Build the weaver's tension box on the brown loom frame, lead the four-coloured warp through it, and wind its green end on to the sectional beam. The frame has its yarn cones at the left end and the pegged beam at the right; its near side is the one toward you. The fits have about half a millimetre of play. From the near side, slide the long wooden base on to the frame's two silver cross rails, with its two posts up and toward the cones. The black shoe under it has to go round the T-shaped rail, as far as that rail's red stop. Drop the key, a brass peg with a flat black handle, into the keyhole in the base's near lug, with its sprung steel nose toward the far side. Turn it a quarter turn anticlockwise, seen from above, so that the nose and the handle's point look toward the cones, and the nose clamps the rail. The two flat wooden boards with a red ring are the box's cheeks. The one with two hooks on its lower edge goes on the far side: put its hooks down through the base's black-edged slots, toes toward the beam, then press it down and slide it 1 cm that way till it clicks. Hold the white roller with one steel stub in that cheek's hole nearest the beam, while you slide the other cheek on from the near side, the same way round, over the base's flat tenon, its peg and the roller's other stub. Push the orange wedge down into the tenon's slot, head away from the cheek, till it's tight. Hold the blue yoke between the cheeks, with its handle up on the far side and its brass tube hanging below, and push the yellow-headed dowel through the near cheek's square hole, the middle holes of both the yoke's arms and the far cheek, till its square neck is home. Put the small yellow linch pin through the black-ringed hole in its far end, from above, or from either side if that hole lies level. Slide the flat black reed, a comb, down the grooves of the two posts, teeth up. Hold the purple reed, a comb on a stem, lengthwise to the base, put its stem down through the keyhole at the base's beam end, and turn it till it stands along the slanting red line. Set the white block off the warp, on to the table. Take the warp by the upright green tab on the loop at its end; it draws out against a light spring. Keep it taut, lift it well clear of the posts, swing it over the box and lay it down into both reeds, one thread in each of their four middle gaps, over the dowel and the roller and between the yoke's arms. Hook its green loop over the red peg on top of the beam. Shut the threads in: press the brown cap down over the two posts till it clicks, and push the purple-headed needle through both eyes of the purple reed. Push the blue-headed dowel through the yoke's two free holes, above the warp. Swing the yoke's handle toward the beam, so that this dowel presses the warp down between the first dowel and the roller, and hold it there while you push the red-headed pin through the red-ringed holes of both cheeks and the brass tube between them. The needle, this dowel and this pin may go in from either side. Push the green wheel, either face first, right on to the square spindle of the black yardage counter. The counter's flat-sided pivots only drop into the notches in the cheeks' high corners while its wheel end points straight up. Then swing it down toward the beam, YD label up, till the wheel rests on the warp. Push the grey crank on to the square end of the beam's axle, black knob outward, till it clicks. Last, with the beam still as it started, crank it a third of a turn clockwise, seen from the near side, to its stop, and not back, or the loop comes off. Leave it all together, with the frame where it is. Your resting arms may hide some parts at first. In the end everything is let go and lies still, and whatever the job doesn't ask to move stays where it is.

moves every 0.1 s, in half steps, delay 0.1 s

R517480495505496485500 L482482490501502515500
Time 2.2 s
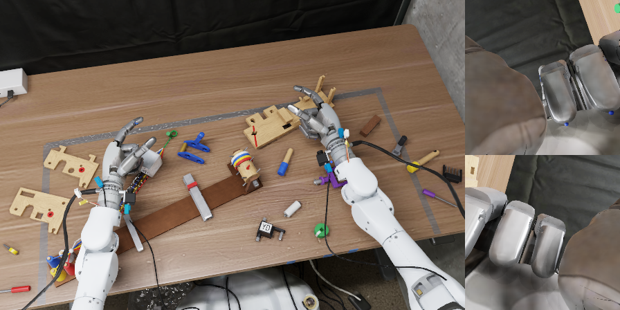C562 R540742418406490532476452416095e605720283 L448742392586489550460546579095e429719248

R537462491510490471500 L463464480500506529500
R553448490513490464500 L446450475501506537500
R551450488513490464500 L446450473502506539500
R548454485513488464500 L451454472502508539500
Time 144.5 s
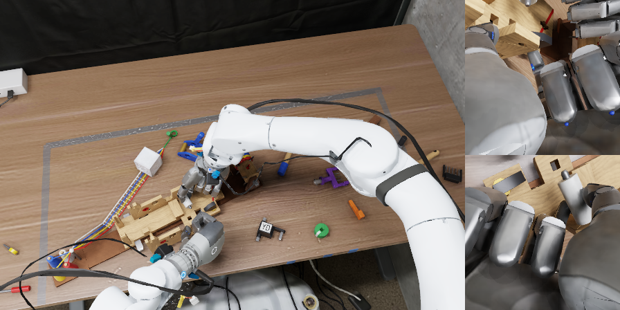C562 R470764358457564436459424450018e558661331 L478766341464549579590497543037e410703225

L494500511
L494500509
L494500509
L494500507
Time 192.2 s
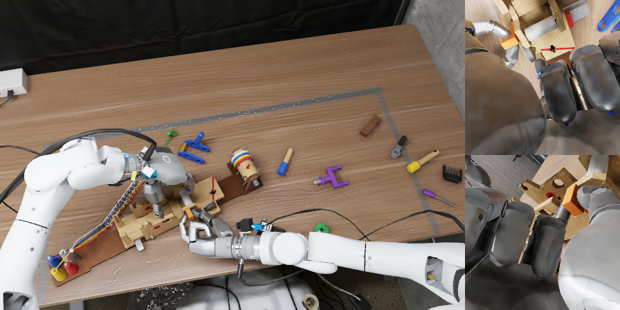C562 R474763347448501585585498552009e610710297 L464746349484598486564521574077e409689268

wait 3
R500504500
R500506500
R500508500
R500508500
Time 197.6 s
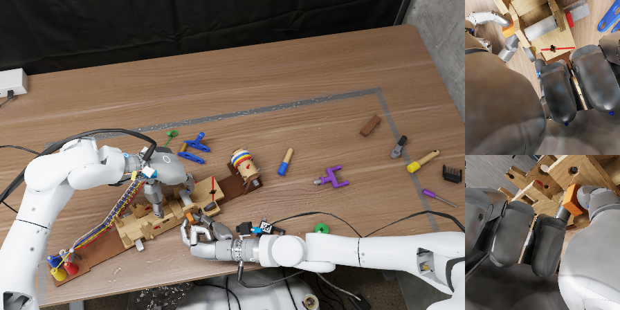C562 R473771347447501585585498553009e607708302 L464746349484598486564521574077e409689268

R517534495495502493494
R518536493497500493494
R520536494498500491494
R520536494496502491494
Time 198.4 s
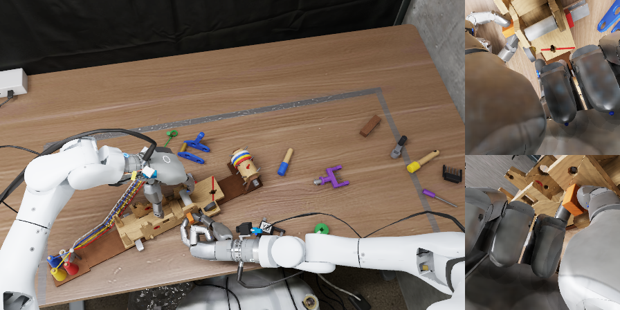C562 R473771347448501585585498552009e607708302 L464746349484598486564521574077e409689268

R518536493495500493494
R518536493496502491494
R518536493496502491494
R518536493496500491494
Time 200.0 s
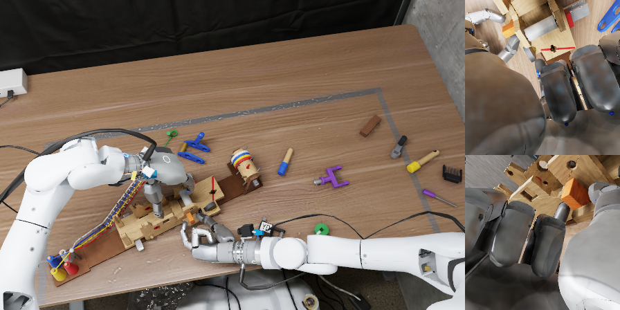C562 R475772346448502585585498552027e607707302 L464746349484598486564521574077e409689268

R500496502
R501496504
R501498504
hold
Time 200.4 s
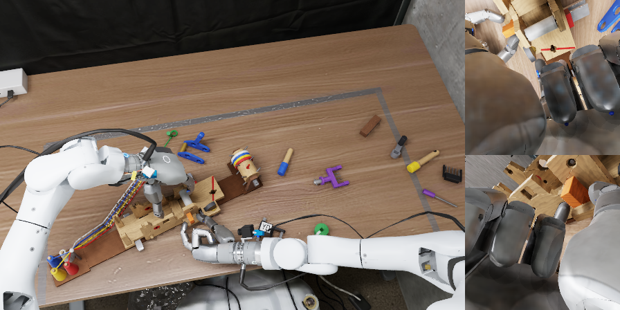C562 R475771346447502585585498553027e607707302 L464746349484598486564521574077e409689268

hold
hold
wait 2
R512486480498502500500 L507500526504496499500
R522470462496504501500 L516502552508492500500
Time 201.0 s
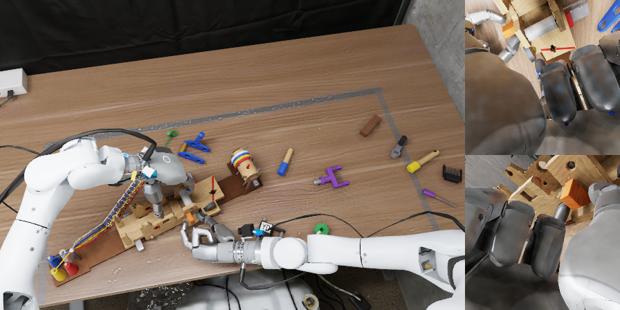C562 R476770346448502586586498552027e609706302 L464746350484598487563521575077e410690270

R520466461489510504500 L525496568511490498460
R513472474481514504500 L526492571513492498460
R508476483481514504500 L524490564511492498484
R508472491485516505500 L524490564511492498500
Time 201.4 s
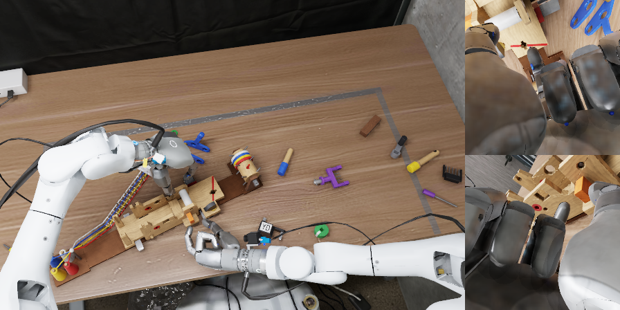C562 R479765340456511589590505544027e614704300 L468746364484599493558515580036e414692275

R510472490483516505500 L525490568510492500500
R510472490480514506500 L527488569511494498500
R511470494482514507500 L527490569511494498500
R513472497482516507500 L525492568510492500500
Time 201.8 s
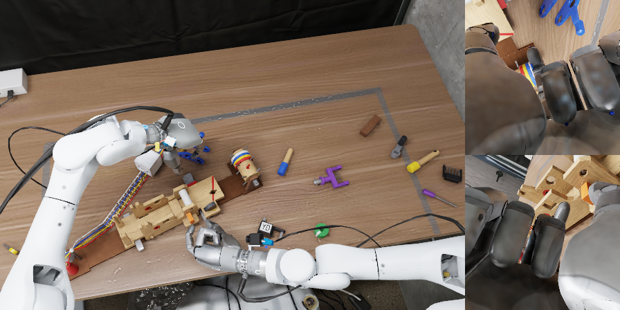C562 R481760339466521592594514532027e616703299 L473744377485599500554508584036e420692281

R513474497482516507500 L525494566510492500500
R515472497482516507531 L527498567511492498500
R516472499480514506531 L525504568513490498500
R516472501482514507514 L523506566513490498500
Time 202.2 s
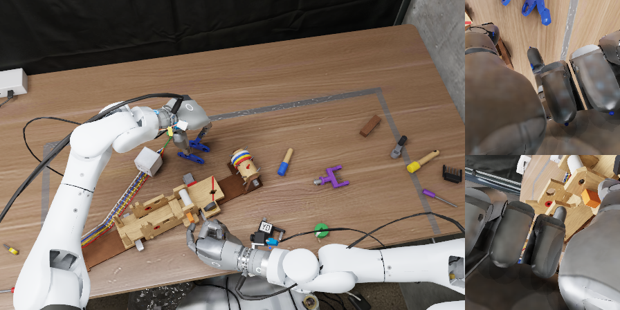C562 R485756338475534591596522518055e619702298 L477744392484599507548501588036e426692287

R521470506482516507500 L521524559513490498500
R524470505480516508500 L516540554515488499500
R519470506484514509500 L512544539512488500500
R523468509480516510500 L507558518506494499500
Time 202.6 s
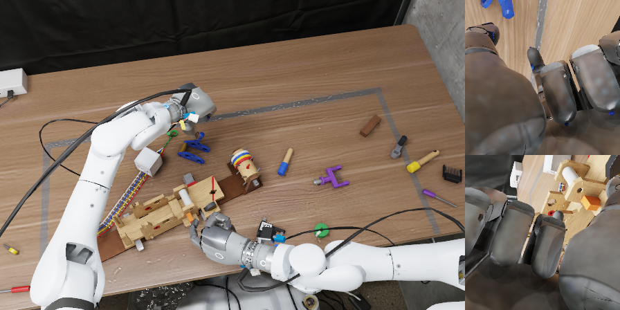C562 R489751339483545588596528504057e622699297 L480749403483597516541492591036e430694289

R531466508473520513500 L501568506504498499500
R537458518474522515500 L496550499
R539460520474520515500 L501522494
R544462523474520515500
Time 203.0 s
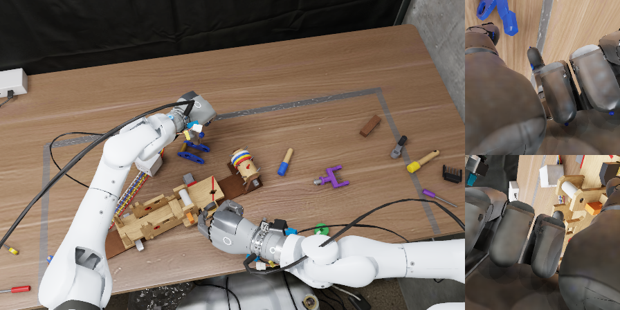C562 R496745341490562578592535483057e627694295 L480758404483597518540490591036e432697289

R546460526476520516500
R547460528478520518500
R549462530478520518500
R552466533478520520500
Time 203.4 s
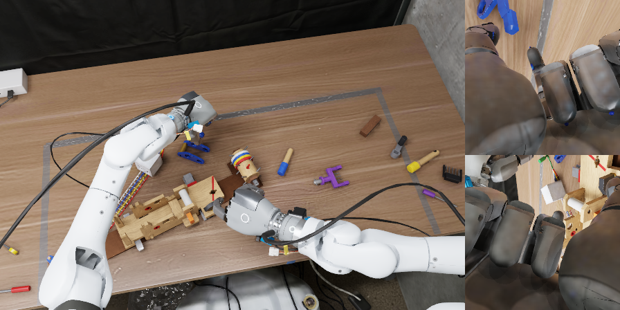C562 R506739346493575565583541462057e634685292 L480758404483597518540490591036e432697289

R554466534478518520500
R560466537479518522500
R561466541481518523500
R563470541481518523500
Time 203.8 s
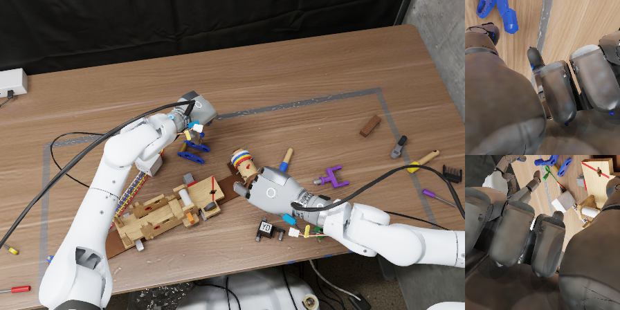C562 R517733351487585551570545444057e640674287 L480758404483597518540490591036e432697289

R565472544483518523500
R545482528488512518500e516498442
R559482530483514525500e516498432
R574478537480518531500e517488428
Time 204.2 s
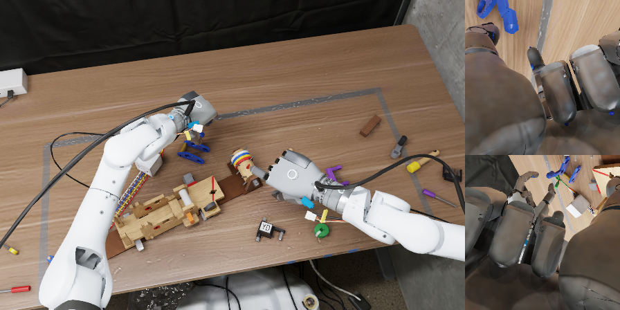C562 R523731357482587546561547436057e643671280 L480758404484597518540490591036e432697289

R567480534482516527500e515502434
R580480541481518533500e514536419
R589482545480520537500e510562412
R574492537487516524500
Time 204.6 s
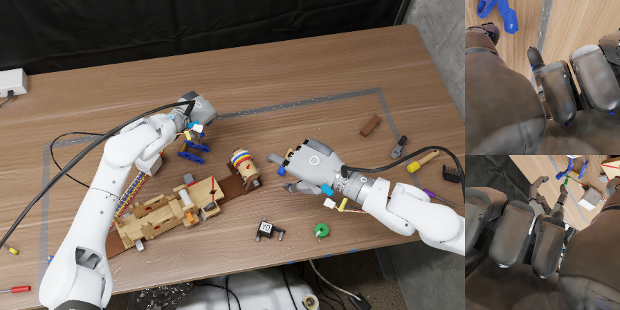C562 R534727362468587538546549426057e645675270 L480758404484597518540490591036e432697289

R558498528492512519500
R543494521494506521500e493548464
R544500523494508519500e490552467
R529496518497506514500
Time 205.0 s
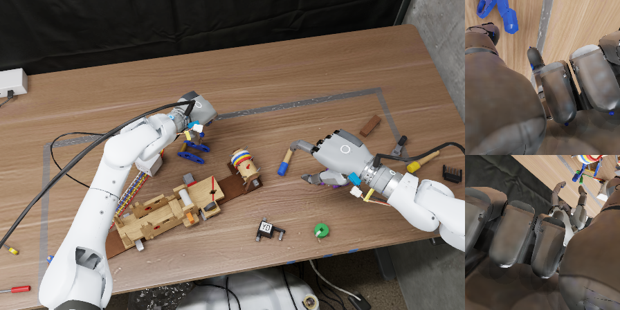C562 R544727367459584535534550420057e645683262 L480758404484597518540490591036e432697289

R522496515498504512500
R522496513498504512500
R522500513498504512500
R517500508498502510500
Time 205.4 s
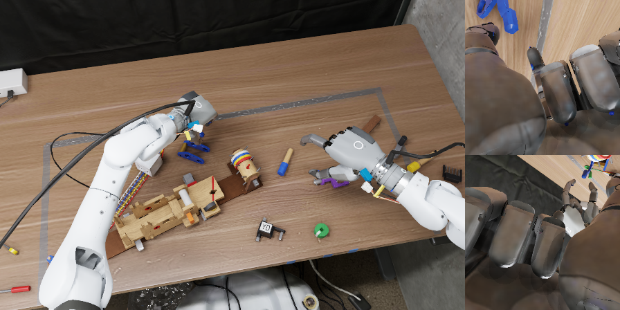C562 R548727369453581535528551419057e644687259 L480758404484597518540490591036e432697289

R515502507498502508500
R513500507498502508500e495516493
R513500505498502508500e495516493
R513500505498502508500
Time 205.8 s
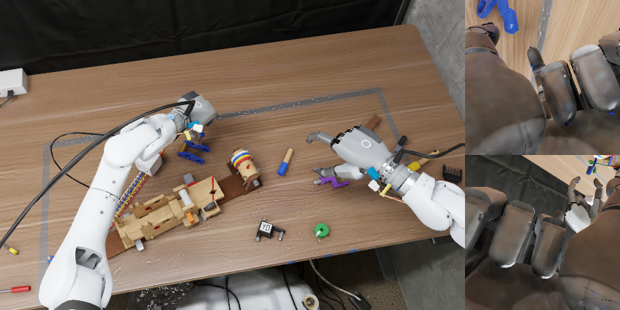C562 R551727370449579534524551417057e643688259 L480758404484597518540490591036e432697289

R507500504
hold
hold
hold
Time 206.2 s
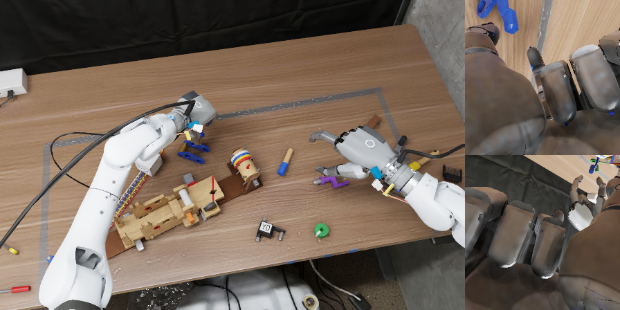C562 R552727371448578534523551417057e643689258 L480758404484597518540490591036e433697289

L498514502500498500494
L495526503500498500494
L495532503
L498528500
L498520500
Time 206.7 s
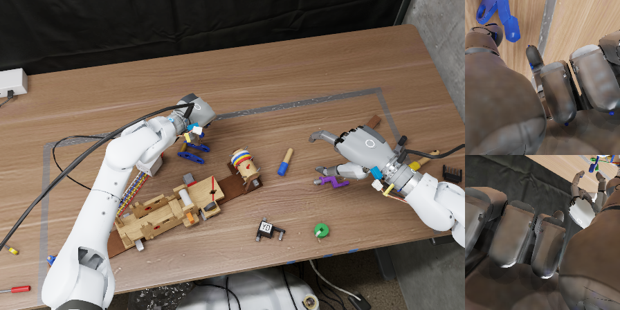C562 R552727371448578534523551417057e643689258 L480762405484597518539490591031e434698289

L498516502
L498518502
L498512502
L498508502498500502491
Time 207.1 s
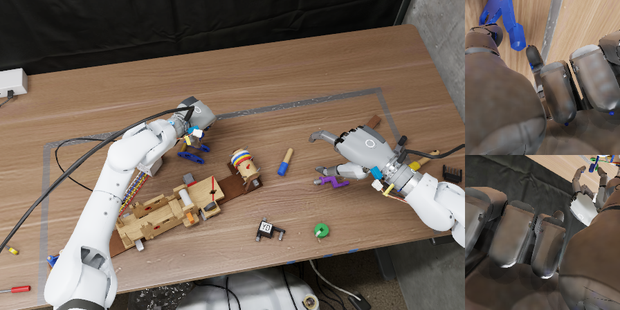C562 R552727371448578534523551417057e643689258 L479765405484597518539490592031e434698289

L498508502500500502491
L500506502
L500506500
L500506500500500500479
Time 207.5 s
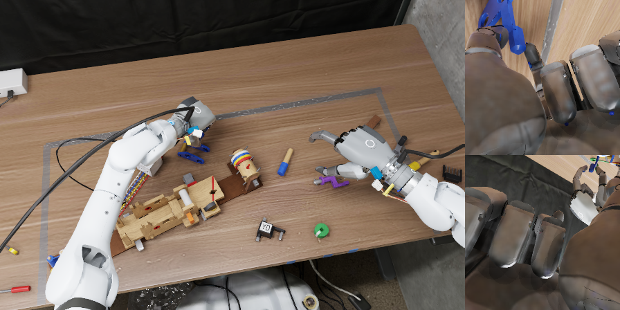C562 R552727371448578534523551417057e643689258 L479766406484597518539490592021e435698290

L500504500500500500479
L498504498498500500491
L498504498498500502491
L498504498500500502491
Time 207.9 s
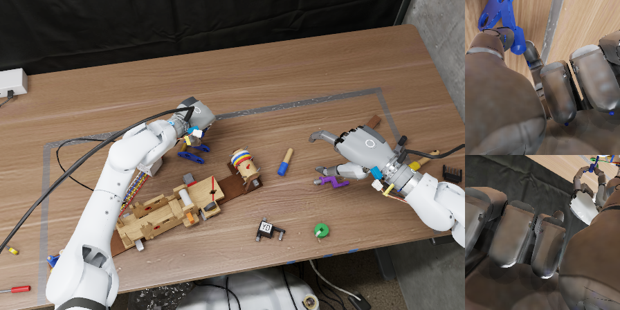C562 R552727371448578534523551417057e643689258 L479766406484597518539490592012e435698290

hold
hold
L496502499
hold
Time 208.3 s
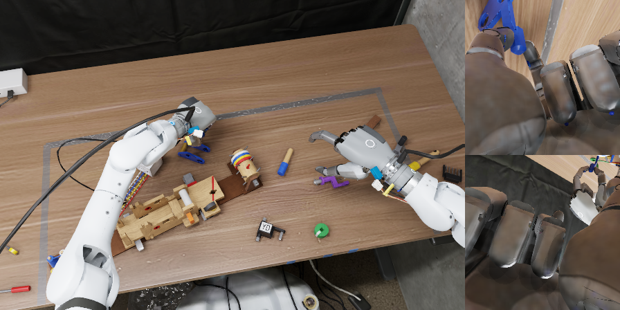C562 R552727371448578534523551417057e643689258 L479766406484597518539490592012e435697290

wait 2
R527506506503500486500 L498472500
R555514509503502474500 L496442497
R547508510502502480500 L501446504
R544510507502502482486 L493444493504496491491
R552516506501502476486 L479444471503490486492
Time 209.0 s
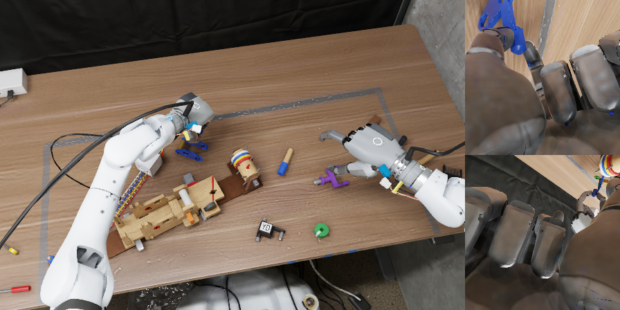C562 R560729372459584536529549418052e644685257 L479758403485597516538491592012e431698287

R562516508501502474495 L468438465503486484492
R540508506501502484500 L482460476502490488492
R542510506501502484500e502500492 L483460474502492488492
R552516506502502478500e502500492 L477452463503488484492
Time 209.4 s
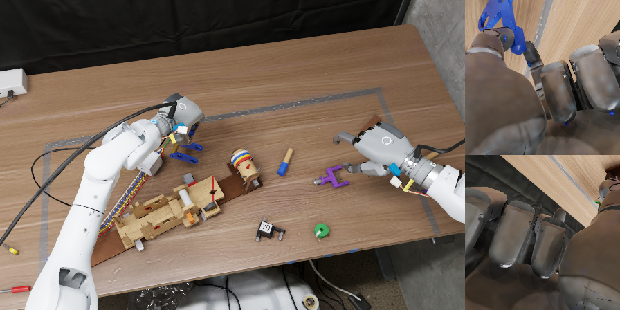C562 R569732373472589537536545418045e645683256 L474750397492598515530488594012e425701278

R561514510503502476500 L466444458504484482492
R544510507501502484500 L475460471502490488492
R545514507501502484500 L476464467502490488492
R554520507502502478500 L472456458504486482492
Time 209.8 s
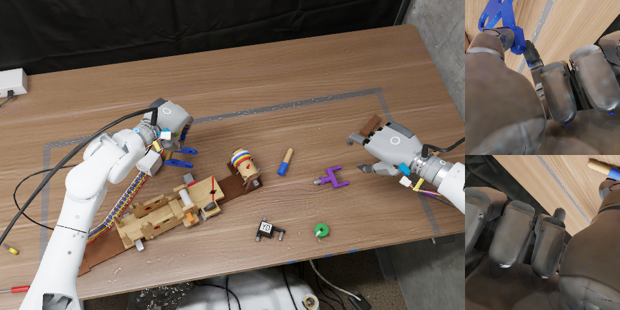C562 R579735375485591539541541418045e646682255 L469742389500599516521484597012e419704267

R564522509503502476500 L461454451504484480492
R544514507501500484500 L470468465502488488492
R544516507502502482500 L471472463502488488492
R554520507502502478500e498502498 L471464453504486482492
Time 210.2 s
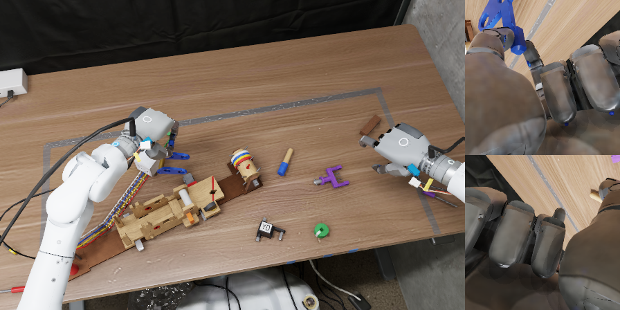C562 R589739376498592540546537419045e646680255 L463736381509598517510482598012e415705255

R560524508501502476500e498504498 L458464447504482480492e474496417
R541514508501502484500 L469474463503488486492e481492441
R539512510503502484500 L470480459500488488492
R551524510502502478500 L467474450502484480492
